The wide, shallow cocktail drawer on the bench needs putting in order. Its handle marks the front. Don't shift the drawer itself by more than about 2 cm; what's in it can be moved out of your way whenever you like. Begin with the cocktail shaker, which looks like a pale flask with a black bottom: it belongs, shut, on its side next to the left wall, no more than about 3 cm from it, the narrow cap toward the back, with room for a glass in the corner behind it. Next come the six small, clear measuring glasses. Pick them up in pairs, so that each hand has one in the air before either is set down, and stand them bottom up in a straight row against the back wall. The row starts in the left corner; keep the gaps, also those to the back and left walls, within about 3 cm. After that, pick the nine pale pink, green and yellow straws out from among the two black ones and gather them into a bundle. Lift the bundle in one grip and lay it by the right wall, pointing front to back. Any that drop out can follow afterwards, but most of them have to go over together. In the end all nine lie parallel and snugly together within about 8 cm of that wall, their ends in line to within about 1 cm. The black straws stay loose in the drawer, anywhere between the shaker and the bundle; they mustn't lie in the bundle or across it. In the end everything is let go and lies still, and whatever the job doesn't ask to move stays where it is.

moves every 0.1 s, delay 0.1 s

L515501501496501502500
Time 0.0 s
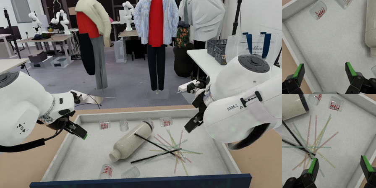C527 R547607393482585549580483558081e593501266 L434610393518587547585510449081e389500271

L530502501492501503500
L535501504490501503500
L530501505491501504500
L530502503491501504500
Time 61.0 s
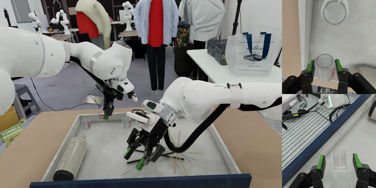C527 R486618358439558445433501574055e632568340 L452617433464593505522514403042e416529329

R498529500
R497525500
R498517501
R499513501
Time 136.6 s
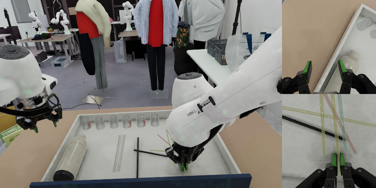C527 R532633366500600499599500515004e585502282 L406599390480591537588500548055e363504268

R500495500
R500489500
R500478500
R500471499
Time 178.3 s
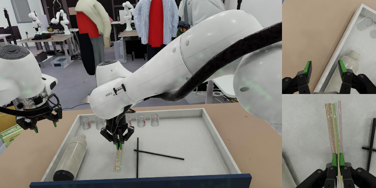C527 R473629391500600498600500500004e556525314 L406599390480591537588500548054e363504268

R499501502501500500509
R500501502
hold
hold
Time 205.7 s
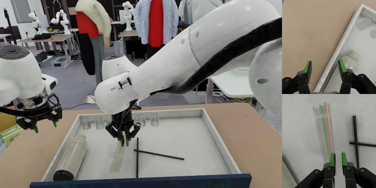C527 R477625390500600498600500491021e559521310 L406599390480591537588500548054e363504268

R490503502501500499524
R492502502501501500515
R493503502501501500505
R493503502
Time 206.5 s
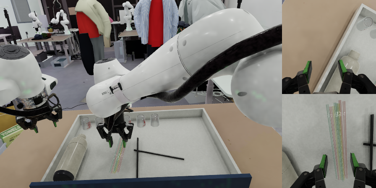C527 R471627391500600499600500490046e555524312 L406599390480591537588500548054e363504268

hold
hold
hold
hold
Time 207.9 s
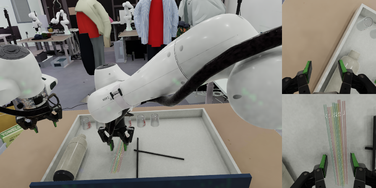C527 R472632391500600499600500490046e554526313 L406599390480591537588500548054e363504268

R500506500
R500506500
R500505501
R499503500
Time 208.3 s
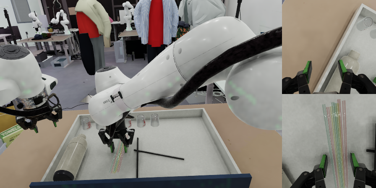C527 R472634391500600499600500490046e553526313 L406599390480591537588500548054e363504268

R499503500
R500504500
R500504501
R500503501
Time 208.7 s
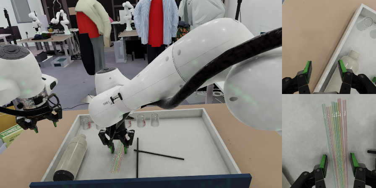C527 R472635391500600499600500490046e553527314 L406599390480591537588500548054e363504268

R499503500
R499504500
R500500500
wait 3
R500500500500500500492
R500500500500500500492
R500500500500500500486
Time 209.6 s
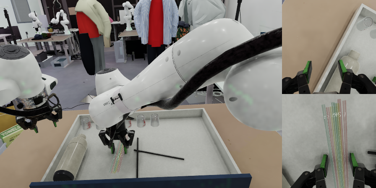C527 R472635391500600499600500490038e553527314 L406599390480591537588500548054e363504268

R500501499500500500492
R500501499500500500486
R500501499500500500492
R500501499500500500472
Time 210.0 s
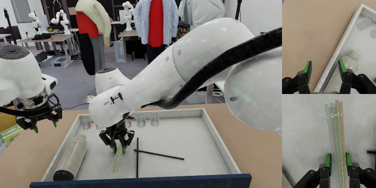C527 R472634391500600500600500490024e553527313 L406599390480591537588500548054e363504268

R500500499500500500476
R500500499500500500477
R500500499500500500477
hold
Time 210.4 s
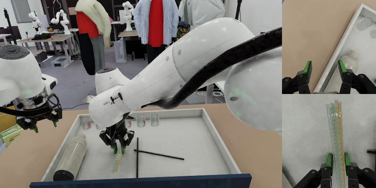C527 R472634391500600500600500490022e553526313 L406599390480591537588500548054e363504268

hold
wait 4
R500497500
R500495500
R501488500
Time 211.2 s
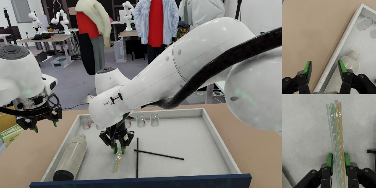C527 R472634391500600500600500490022e554526313 L406599390480591537588500548054e363504268

R502482500
R510479500
R518481499
R518487499
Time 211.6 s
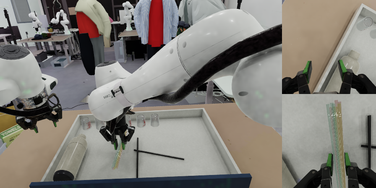C527 R476627390501600500599499490022e556523311 L406599390480591537588500548054e363504268

R512492498
R505496499
R506496500
R507494501
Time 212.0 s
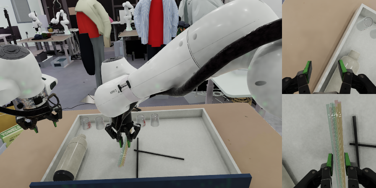C527 R480625390501600500599499490022e559520309 L406599390480591537588500548054e363504268

R507494500
R506495499
R503496500
R501497500
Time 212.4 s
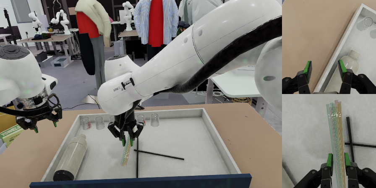C527 R482624390501600500599499490022e560519308 L406599390480591537588500548054e363504268

R499498501
hold
R499498501
hold
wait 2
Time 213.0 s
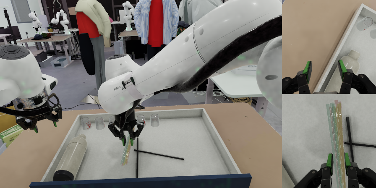C527 R482623390500600500600500490022e562518307 L406599390480591537588500548054e363504268

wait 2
R515500500
R530501500499499500490
R536501499
R533500498500499501490
R532501497
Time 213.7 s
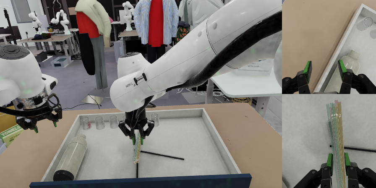C527 R494623390500600498600499491022e566514305 L406599390480591537588500548054e363504268

R533501499501499500490
R534501500
R533502499500498500490
R532502499
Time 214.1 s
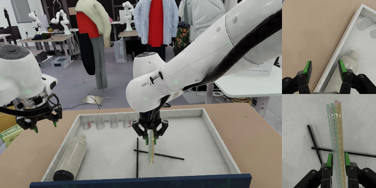C527 R508624389501600499600499493022e572510301 L406599390480591537588500548054e363504268

R533501500
R533501498501499501490
R532501498
R533500499501498500490
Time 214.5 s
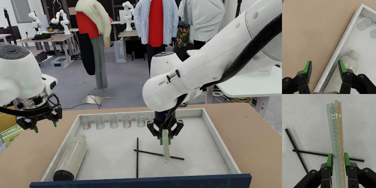C527 R522624389500600499600500494022e577508297 L406599390480591537588500548054e363504268

R533501499
R533501500
R534501500500499500490
R533501499
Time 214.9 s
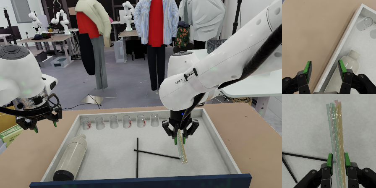C527 R535624389501600499600499496022e582505293 L406599390480591537588500548054e363504268

R532501499500499501490
R532501499
R533501498500498500490
R532501499
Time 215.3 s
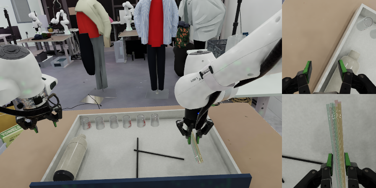C527 R549625389500600498600500498022e585504291 L406599390480591537588500548054e363504268

R526507500
R520513499501499500490
R512518499
R505518501
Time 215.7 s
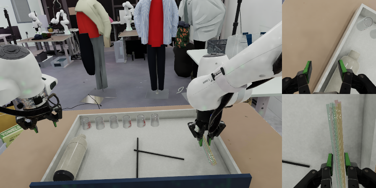C527 R558629388500600498600500499022e587504290 L406599390480591537588500548054e363504268

R499513501
R499509501
R500505500
R500504500
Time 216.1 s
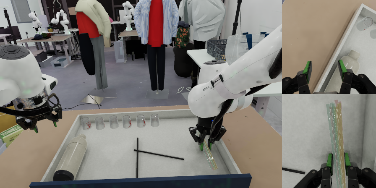C527 R558633388500600498600500499022e586505292 L406599390480591537588500548054e363504268

R500503501500500500514
R500501501500500500507
R500500501500500500507
hold
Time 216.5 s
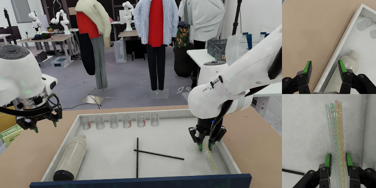C527 R558634389500600498600500499028e586505293 L406599390480591537588500548054e363504268

hold
hold
hold
hold
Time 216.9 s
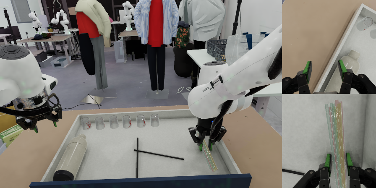C527 R558634389500600498600500499028e586505293 L406599390480591537588500548054e363504268

hold
hold
R500500500500500500506
R500500500500500500506
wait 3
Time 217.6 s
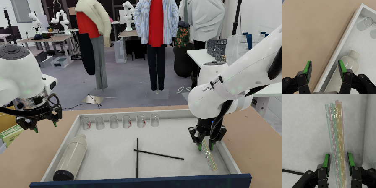C527 R558633389500600498600500499035e586505292 L406599390480591537588500548054e363504268

hold
R500496500
R500492500
R500485499
R500482498
R500472498
R500465499
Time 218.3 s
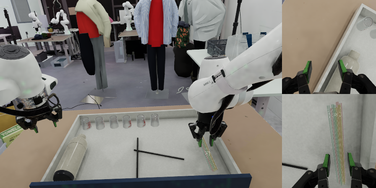C527 R558626389500600498600500499035e588504289 L406599390480591537588500548054e363504268

R501460498
R502461498
R502479499
R501494499
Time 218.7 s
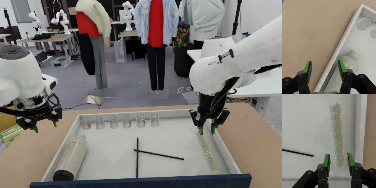C527 R558611389500600498600500499035e590502283 L406599390480591537588500548054e363504268

R501504499
hold
hold
hold
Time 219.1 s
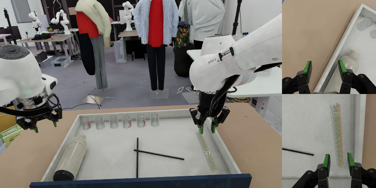C527 R558613389500600498600500499035e590502283 L406599390480591537588500548054e363504268

hold
hold
hold
hold
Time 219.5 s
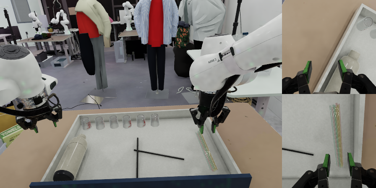C527 R558612389500600498600500499035e590502283 L406599390480591537588500548054e363504268

hold
hold
hold
hold
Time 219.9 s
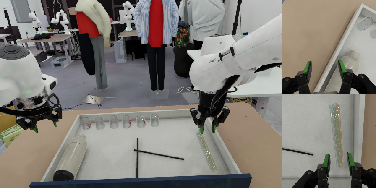C527 R558612389500600498600500499035e590502283 L406599390480591537588500548054e363504268

hold
hold
hold
hold
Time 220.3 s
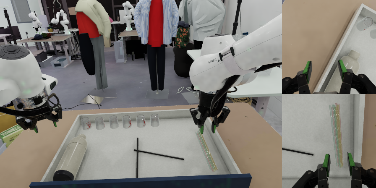C527 R558612389500600498600500499035e590502283 L406599390480591537588500548054e363504268

hold
hold
hold
hold
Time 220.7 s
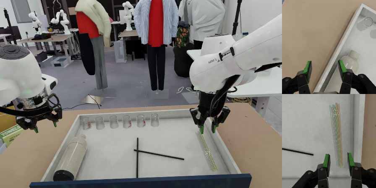C527 R558612389500600498600500499035e590502283 L406599390480591537588500548054e363504268

done
